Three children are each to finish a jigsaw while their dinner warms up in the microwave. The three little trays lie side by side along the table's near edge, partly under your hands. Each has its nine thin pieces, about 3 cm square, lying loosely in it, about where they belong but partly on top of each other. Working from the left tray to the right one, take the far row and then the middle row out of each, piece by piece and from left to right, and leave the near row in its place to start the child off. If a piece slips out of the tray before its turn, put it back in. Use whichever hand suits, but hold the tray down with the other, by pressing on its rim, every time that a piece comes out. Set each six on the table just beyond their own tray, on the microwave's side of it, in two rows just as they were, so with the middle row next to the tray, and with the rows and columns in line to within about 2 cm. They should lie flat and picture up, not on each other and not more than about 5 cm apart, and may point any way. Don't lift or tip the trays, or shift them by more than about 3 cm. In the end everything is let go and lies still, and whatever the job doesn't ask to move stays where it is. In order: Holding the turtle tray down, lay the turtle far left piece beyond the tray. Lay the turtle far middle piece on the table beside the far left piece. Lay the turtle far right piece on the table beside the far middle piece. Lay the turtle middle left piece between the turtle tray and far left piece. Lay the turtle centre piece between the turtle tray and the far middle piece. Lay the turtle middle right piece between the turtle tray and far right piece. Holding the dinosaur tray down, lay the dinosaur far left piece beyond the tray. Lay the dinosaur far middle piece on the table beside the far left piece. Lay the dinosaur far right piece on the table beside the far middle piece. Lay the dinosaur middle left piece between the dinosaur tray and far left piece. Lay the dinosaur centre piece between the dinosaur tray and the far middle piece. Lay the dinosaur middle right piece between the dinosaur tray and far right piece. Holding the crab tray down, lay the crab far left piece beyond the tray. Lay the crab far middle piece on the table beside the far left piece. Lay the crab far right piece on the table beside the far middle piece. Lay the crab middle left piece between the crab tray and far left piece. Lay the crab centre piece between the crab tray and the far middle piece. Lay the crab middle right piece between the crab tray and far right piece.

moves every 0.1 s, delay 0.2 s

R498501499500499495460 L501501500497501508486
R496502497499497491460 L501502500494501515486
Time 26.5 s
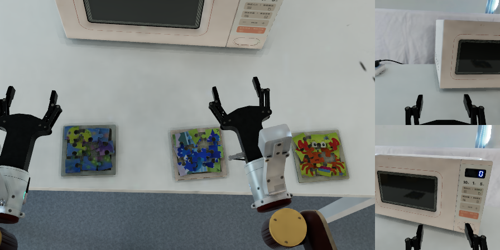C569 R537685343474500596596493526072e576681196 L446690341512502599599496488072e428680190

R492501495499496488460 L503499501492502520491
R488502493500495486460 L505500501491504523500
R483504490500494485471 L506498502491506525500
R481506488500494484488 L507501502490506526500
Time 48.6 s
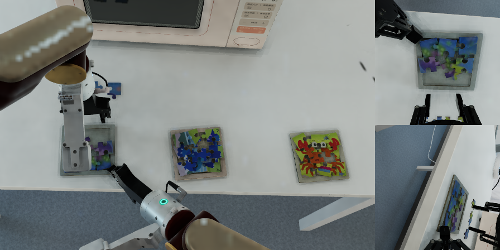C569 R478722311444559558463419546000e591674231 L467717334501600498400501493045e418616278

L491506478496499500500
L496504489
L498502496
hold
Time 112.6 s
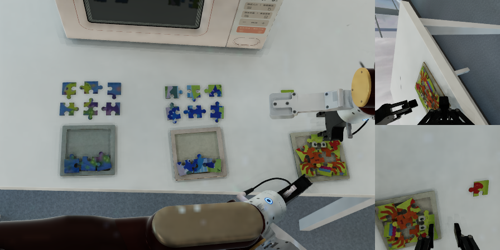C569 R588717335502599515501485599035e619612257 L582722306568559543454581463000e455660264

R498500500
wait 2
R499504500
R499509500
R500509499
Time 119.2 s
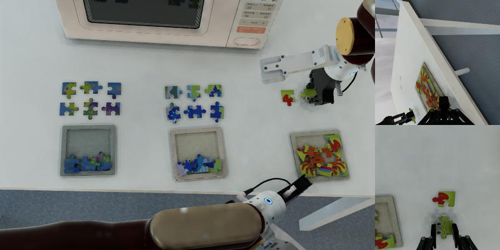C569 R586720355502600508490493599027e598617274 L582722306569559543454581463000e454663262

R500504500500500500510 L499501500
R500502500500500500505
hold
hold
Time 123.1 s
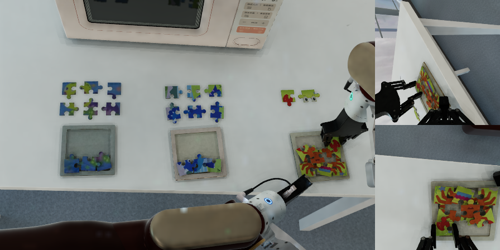C569 R597722327505600492401504489027e608609268 L582722306569559543454581463000e454663262

R499480510505501501500 L499501501
R500486508504501500500
R499494504
R499498501
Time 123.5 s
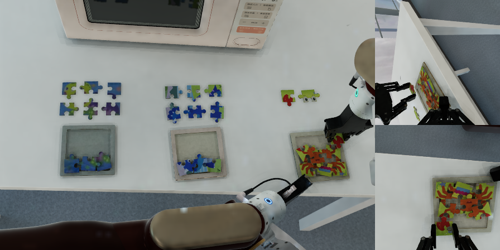C569 R597717328505600495401505490027e609605267 L582722306569559543454581463000e454663261

hold
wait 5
R501501514503501501500 L499502500
R501501527506502501500 L499502500
R501504544507502501500 L499502500
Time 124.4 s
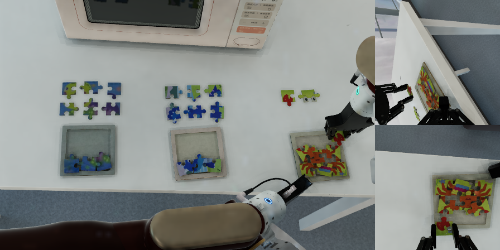C569 R597716330505600497401505490027e609605267 L582722306569559543454581463000e454663261

R500506555508502501500 L499502500
R501510547508503501500 L499502500
R502513535507502501500 L499502500
R502513517503501500500 L499502500
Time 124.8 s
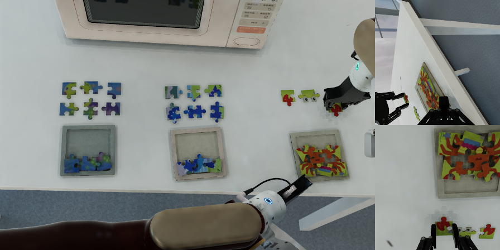C569 R598717348504600508400504493027e601610272 L582722306569559543454581463000e454663261

R501511504 L499502500
R501507499499500500514
R501504499500500500507 L499501501
L499501501
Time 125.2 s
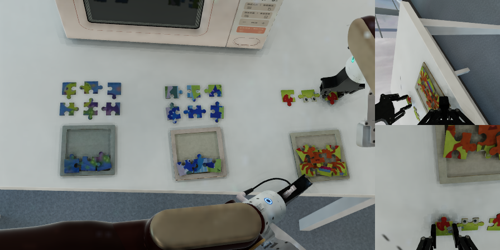C569 R599721355503599513400504495029e595616275 L582722306569559543454581463000e454663261

L499501500
hold
hold
hold
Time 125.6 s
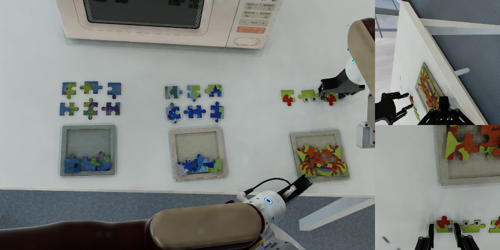C569 R599722355504599513400504495034e596616275 L582722306569559543454581463000e454663261

R499495500
R500489500
R495486490498496500512
R490487479495491499512
R482492461493486499508
R476495449493484499500
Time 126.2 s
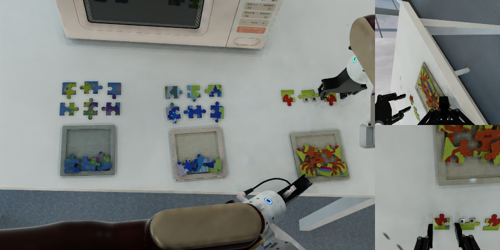C569 R597718352503599510401504491041e598612274 L582722306569559543454581463000e454663261

R475498442493483499500
R473498443493483499500
R479503455493486499500
R485507468494488500500
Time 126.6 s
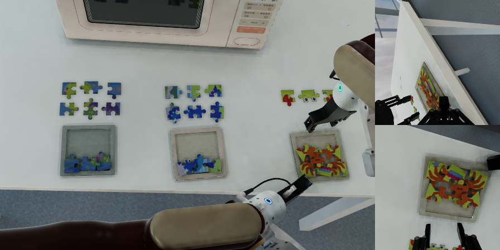C569 R588717332504600501405504469046e606604269 L582722306569559543454581463000e454663261

R494505484497493500500
R499502493
hold
hold
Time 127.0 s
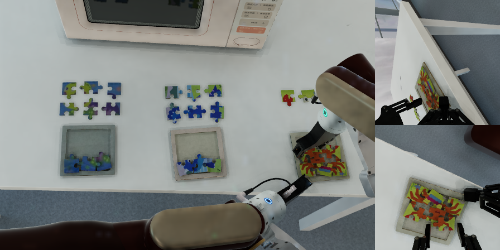C569 R582719321504600495410501456046e608603267 L582722306569559543454581463000e454663261

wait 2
R500504500499500500500
R500508500 L499502500
R500509499 L499502500
R500508499 L499502500
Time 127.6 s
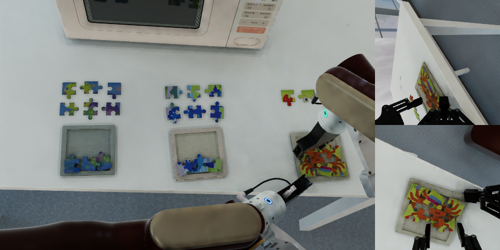C569 R582719321504600495410501455046e608603267 L582722306569559543454581463000e454663261

R500504500 L499502500
R500502499 L499502500
R500502499499500499487 L499502500
R500502499499500499487 L499502500
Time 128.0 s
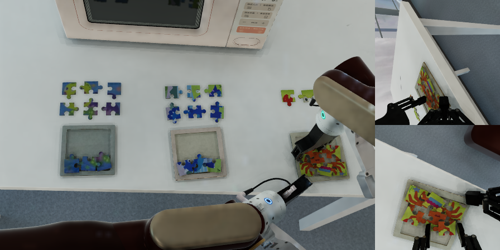C569 R582721321504600494410501456046e607604268 L582722306569559543454581463000e454663261

R501501500500500500491 L499502500
L499502500
R501498499 L499502500
R500494499 L499502500
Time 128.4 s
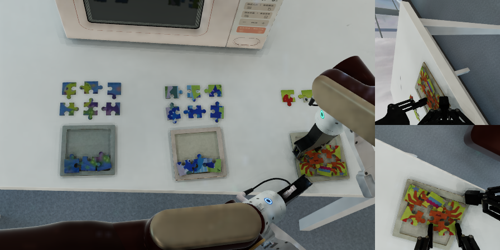C569 R582722321504600494410501456037e607604268 L582722306569559543454581463000e454663261

R499487503500505500506
R497481509502509501500 L499501501
R497486510503506501500
R499493505
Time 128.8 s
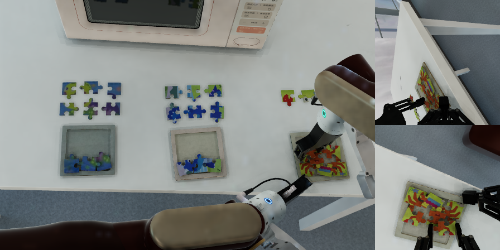C569 R582719321504600493408501460037e608603268 L582722306569559543454581463000e454663261

R498498501
R499498501
R499498501
R498498502
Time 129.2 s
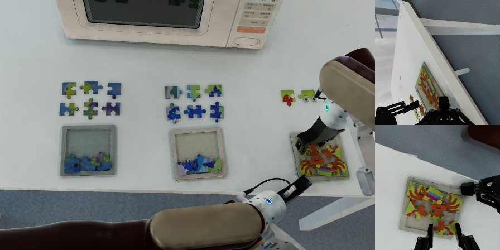C569 R582716322503600495407501463037e608602267 L582722306569559543454581463000e454663261

R498499501
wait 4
R497500510501505500500 L499502500
R494501520502511501500 L499502500
R492504533503515501500 L499502500
R491507541503517500500 L498502500
